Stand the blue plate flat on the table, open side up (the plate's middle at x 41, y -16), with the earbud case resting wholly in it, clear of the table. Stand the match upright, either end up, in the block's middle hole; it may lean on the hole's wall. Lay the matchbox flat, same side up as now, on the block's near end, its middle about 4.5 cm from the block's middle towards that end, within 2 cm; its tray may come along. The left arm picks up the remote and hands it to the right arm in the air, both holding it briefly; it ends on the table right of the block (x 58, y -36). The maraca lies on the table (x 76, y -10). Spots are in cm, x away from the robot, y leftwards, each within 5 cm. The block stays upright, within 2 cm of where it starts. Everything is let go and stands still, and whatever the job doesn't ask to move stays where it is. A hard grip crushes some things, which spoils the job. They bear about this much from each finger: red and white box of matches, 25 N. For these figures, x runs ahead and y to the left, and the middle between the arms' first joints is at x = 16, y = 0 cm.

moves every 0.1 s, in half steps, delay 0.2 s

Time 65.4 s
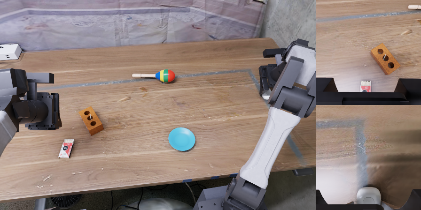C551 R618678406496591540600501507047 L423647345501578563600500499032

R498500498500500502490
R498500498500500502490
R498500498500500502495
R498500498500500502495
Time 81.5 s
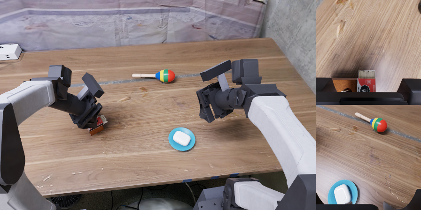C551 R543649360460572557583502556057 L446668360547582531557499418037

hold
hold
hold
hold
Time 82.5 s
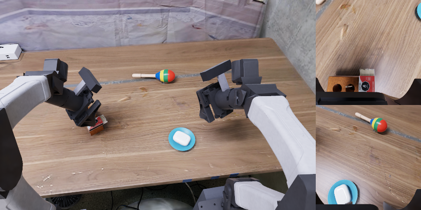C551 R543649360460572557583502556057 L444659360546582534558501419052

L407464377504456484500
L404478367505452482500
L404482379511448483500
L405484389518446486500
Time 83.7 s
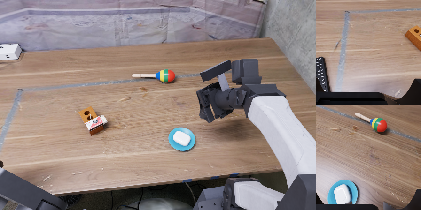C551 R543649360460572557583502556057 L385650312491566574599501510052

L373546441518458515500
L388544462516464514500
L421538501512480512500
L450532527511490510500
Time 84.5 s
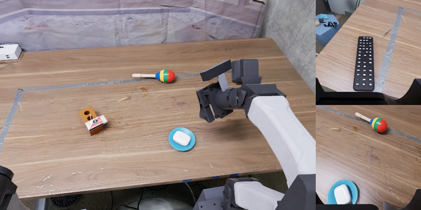C551 R543649360460572557583502556057 L359667300465560573590498544052

L493506503
L498504502
L500506502
L502506502
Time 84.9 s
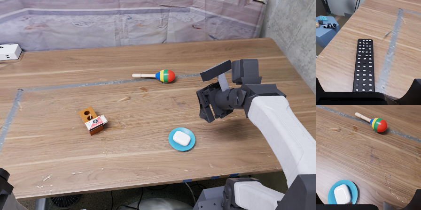C551 R543649360461572557583502556057 L358668302465558573590498544052

L502506502
hold
hold
hold
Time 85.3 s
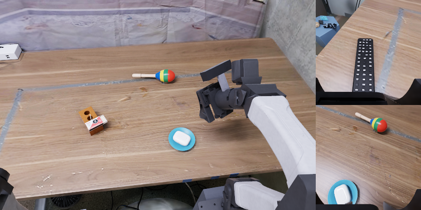C551 R543649360461572557583502556057 L358669303465558573590498544052

hold
hold
hold
L482510512500498502522
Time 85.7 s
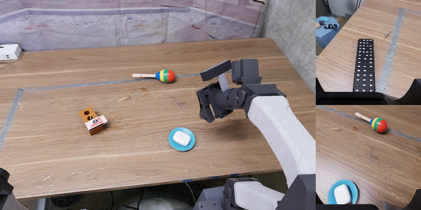C551 R543649360461572557583502556057 L358668303464558573590499544052

L462520525501496506522
L460532537501496504511
L464538539502498502500
L471528532
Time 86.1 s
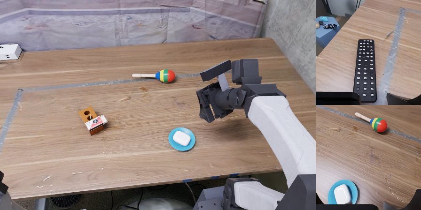C551 R543649360461572557583502556057 L356671305465558573590499544075

L474520527499498504500
L479510519
L484506514
L487504508500498502500
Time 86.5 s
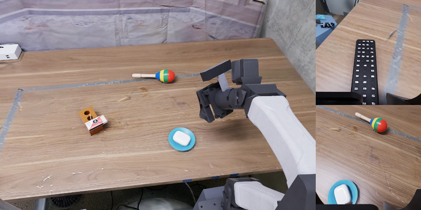C551 R543649360461572557583502556057 L353677311466559574590498544074

L491504505
L494504501
L494500501
L494498501
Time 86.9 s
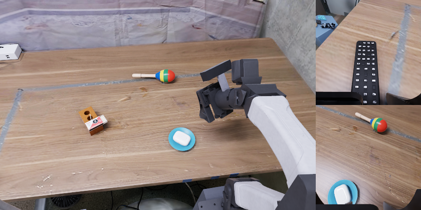C551 R543649360461572557583502556057 L352678312465558573590499544074

L496498501
L496498501
L496498501
L496498501
L496498501
L496498501
L496498501
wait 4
R500500500500500500517 L498498500500500500460
R500500500500500500517 L498500500500500500460
R500500500500500500509 L500498500502500498460
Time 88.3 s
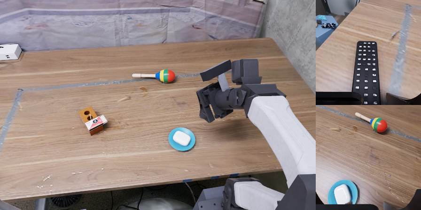C551 R543649360461572557583502556061 L351678312464558573590499544067

L502498500502502498460
L504498501502502498460
L504498501500502498460
L506454501502504500490
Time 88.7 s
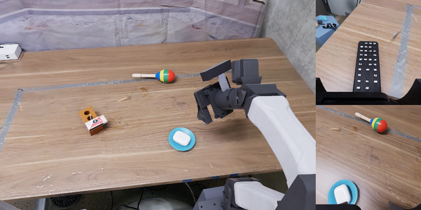C551 R543649360461572557583502556074 L351678313464558573589499545049

L510412503501508504490
L543388512501520506490
L571374523503532510490
L622396534503548507490
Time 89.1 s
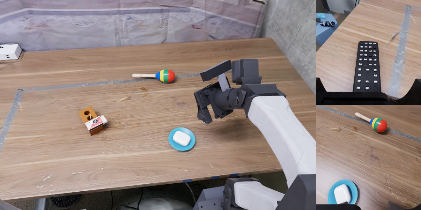C551 R543649360461572557583502556074 L352674312466560573590498544049

L666428542502560498490
L685448545501566496490
L689452546503572496490
R472478496500474498500 L683456545504574501490
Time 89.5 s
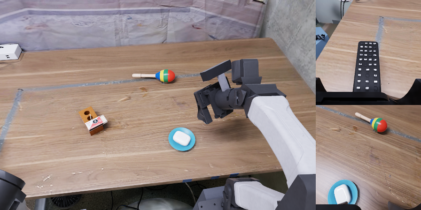C551 R543649360461572557583502556074 L366658318478558579597503525049

R443456492501450496500 L678458544504574501490
R411444489501424496500 L673460547506576503490
R383442485500404500500 L670460551507576505490
R380458476497396504500 L666460552509574505490
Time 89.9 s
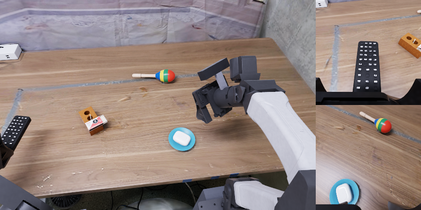C551 R541648360459573554580501560074 L389652325504558581600503492049

R383474469495392505500 L662460556513572506490
R386480465496392512500 L659470558512570502490
R386478465500392516500 L659482560508566497490
R381480469501398524500 L657490561507560497490
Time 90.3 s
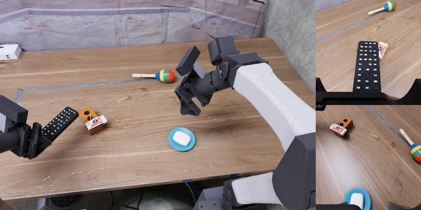C551 R522641361437573526539500592074 L421649335542558569584504446049

R379482470500402528500 L654496567507556497490
R383494471496416528500 L636504554506544499490
R389504470494426527500 L619512544504534501490
R407504470493444523500 L584508534506522501490
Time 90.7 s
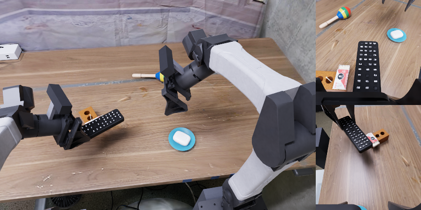C551 R505641360427568492491503600074 L451651340568558544556497417049

R421498476495458520500 L564502534508516501490
R448488482498474516500 L530488533512506502490
R468484485498484512500 L512480532516500500490
R482484487499490508500 L500478528516498500490
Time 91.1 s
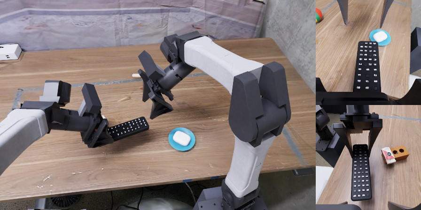C551 R492644358427562470465504594074 L466656341575560529541492409049

R485486490497492506500 L499480524514498500490
R485486492497494506500 L499482522512498500490
R485488492497494506500 L499482522512498500490
R487492492497494506500 L499484518512498500490
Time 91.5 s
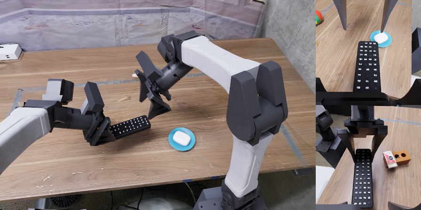C551 R490643357427560468462503593074 L467655342575560529541494409049

R491496493 L498488514510498501490
R497498495 L499492506
R498500498 L500492502
L500494498
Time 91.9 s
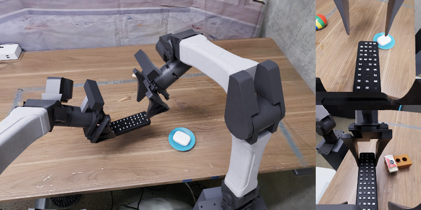C551 R489642356426558466460503592074 L467654345574559533542497409049

L501494496
L501496496
hold
L501502496
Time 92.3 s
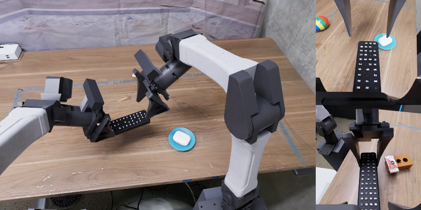C551 R489642356426558465460504591074 L466653345574558534542499409049

L501504496
L501504496
L501504496
L500502498
L500504498
L500502498
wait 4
R487518506504502501500
R472534510508504503500
R469550502506504501500
R473556494502502500500
